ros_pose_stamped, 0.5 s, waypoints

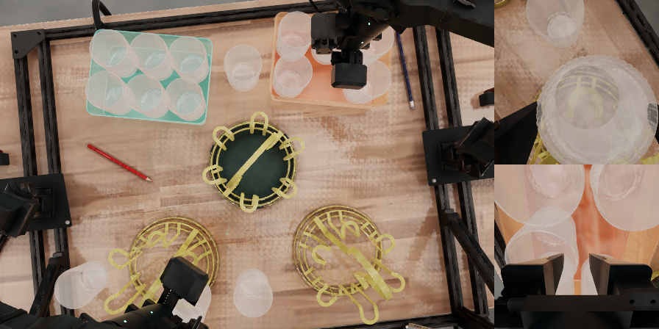R 241 -207 92, 2 14 -99, -99 15 0, 29. L -205 137 218, -19 -25 -95, -82 57 1, 70. Camera 0 9 799, 4 -1 -100, -11 -99 1
right_pose: {position: {x: 0.2410, y: -0.2070, z: 0.0923}, orientation: {x: -0.650, y: 0.756, z: 0.046, w: 0.052}}
right_gripper: {position: 0.0287}
left_pose: {position: {x: -0.2047, y: 0.1370, z: 0.2178}, orientation: {x: 0.457, y: -0.875, z: 0.070, w: 0.143}}
left_gripper: {position: 0.0697}

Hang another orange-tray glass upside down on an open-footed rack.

right_pose: {position: {x: 0.2417, y: -0.2070, z: 0.0871}, orientation: {x: -0.651, y: 0.756, z: 0.046, w: 0.050}}
right_gripper: {position: 0.0000}
left_pose: {position: {x: -0.2057, y: 0.1357, z: 0.1891}, orientation: {x: 0.458, y: -0.877, z: 0.064, w: 0.128}}
left_gripper: {position: 0.0572}
